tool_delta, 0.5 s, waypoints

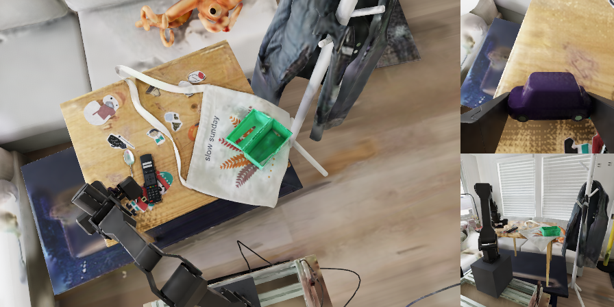R -361 1074 192, -36 84 41, 76 0 65, 67. Camera 1105, 0 96 29, 100 0 0

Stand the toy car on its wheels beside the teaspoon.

R515502509500516501494
